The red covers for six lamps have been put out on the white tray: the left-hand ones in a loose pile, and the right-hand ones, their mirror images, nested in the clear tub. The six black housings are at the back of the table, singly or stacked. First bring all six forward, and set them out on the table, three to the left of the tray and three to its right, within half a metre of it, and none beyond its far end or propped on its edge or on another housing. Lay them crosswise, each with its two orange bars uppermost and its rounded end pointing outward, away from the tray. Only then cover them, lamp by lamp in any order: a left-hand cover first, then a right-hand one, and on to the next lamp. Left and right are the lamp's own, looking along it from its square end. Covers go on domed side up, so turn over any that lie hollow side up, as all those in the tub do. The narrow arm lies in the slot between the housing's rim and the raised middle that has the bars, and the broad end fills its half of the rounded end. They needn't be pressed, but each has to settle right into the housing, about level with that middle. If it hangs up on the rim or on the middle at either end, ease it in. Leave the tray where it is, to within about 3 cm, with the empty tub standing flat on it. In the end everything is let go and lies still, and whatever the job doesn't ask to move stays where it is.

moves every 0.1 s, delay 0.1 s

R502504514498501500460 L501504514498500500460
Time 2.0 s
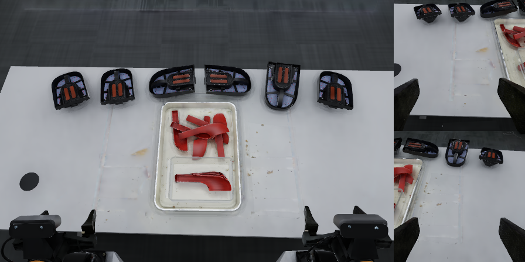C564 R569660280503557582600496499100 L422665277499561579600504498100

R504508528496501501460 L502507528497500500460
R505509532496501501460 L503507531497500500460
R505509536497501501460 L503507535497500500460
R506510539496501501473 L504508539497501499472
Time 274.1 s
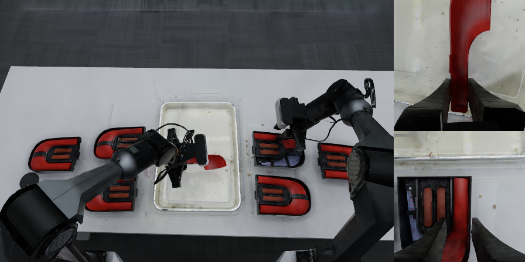C564 R554696340454589499502502600031 L483696321516597519505519402021

L505487513502499497490
L504487512503499497490
L505488509503499498490
L505488507502500498490
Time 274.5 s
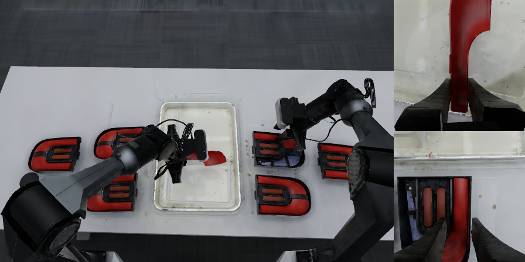C564 R554696340454589499502502600031 L483696323516597519506519402021

L504489506502500498490
L504489506503500498490
L504489505503499497490
L504489505502499497490
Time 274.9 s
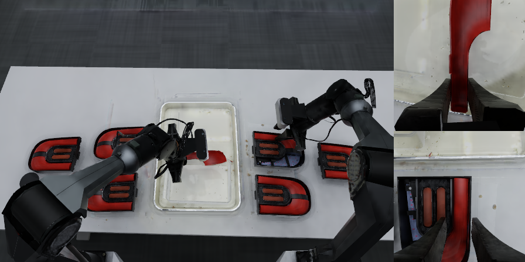C564 R554696340454589499502502600031 L483696323516597519505518402021

L504490505502499498490
L503491504
L502494502
L500496500
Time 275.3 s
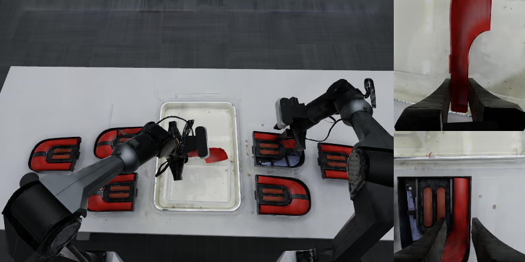C564 R554696340454589499502502600031 L484694325517596520506520402021

L500498500
hold
hold
hold
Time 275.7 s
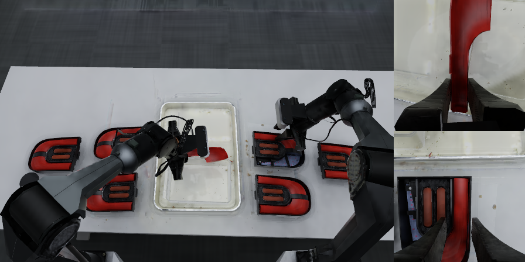C564 R554696340454589499502502600031 L484693325517596521507520402021

R496496498500506501505 L501496498500495496490
R491492495499512503505 L502493495499491492490
R487489492497518505500 L503490492497486488490
R483488491495522506500 L504490491496483485490
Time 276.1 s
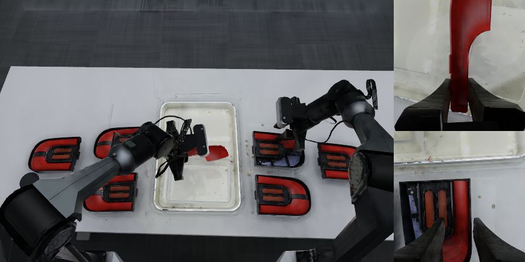C564 R553694339454589502509503600035 L484691324520596521513519403021

R482488491494523507500 L505489492495481484490
R481488490494523508500 L505489492495481483490
R480488490494523509500 L505488492494481483490
R480488489494523510500 L505488492494481483490
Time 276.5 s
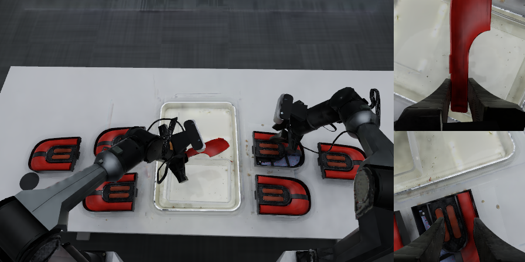C564 R548688337449585510534510594035 L485687320532592521535510407021

R481487490493522510500 L506488493494481483490
R481487490492522511500 L505488493493481483490
R482487490492521511500 L505488493492482483490
R482487489492521512500 L505487493492482483490
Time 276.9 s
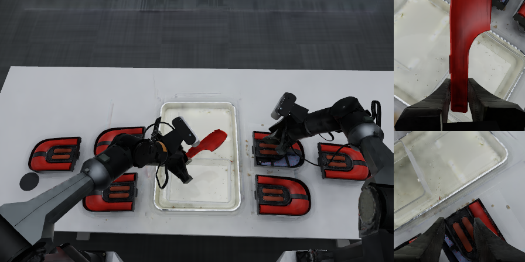C564 R543683334443581517554521582035 L487683317544587522554495416021

R482487489491520512500 L505487493492482483490
R482486489491520513500 L505487494491482483490
R482486489490520513500 L505487494490483483490
R483487488490519514500 L505487494489483483490
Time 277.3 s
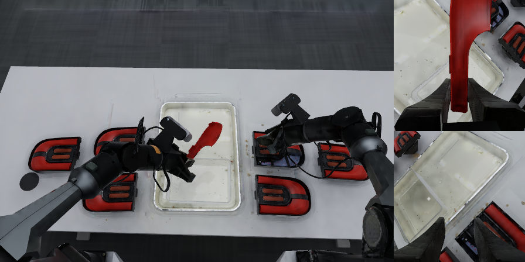C564 R538677330438575523567535566035 L490678313555580523566475429021

R483487488489518514500 L505487494489484483490
R484486488489518515500 L505487494489484484490
R484486488488517515500 L504487494488485484490
R484486488487516515500 L504487495487485483490
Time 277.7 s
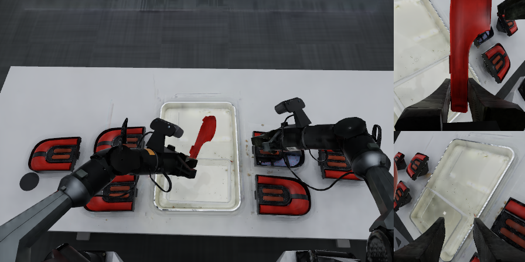C564 R533671326432568528571552546035 L492673310566571524570454445021

R484486488487515516500 L504487494486486483490
R484486487486515516500 L505487493485487483490
R484486485486514517500 L505487492485488484490
R484485485485513517500 L505488491484489484490
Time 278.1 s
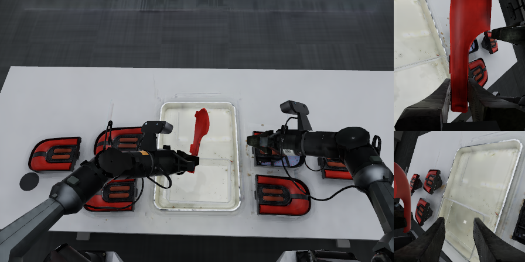C564 R529665323427560533568569525035 L494667309575561526566435464021

R484485484485511517500 L505488490483491484490
R484485484484510518500 L505487490482492483490
R485485484484509518500 L505486490482492483490
R485485484483509518500 L505486490482493484490
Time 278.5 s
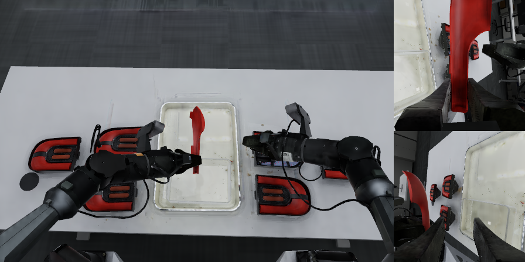C564 R525659319422551535556583505035 L496662306582551525555418484021

R486484484482508518500 L505486491481494484490
R486484483482507518500 L505486491480495484490
R486484483482506517500 L505485491480496484490
R486484483481506517500 L505485490480496485490
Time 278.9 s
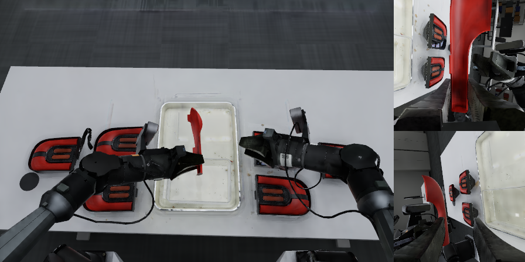C564 R521653314416542534539591484035 L499656303589540523540408506021

R487484483481505517500 L505484490479497485490
R487484483480504517500 L505484491479498485490
R488484482480503517500 L505484491478499486490
R488484482479503517500 L505484492478500486490
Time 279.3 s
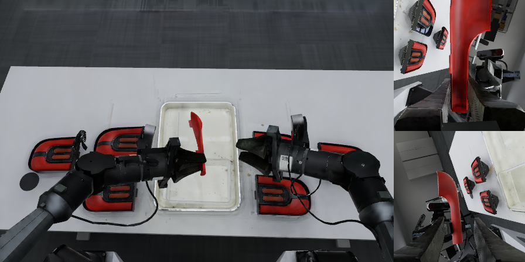C564 R517647309412534533521591464035 L501649301594529519523407528021

R485491488484500512500 L503487493481501489490
R483497493488497508500 L503491496486502492490
R484501497492496505500 L502495498490502495490
R487503501494497504500 L502496499493501496490
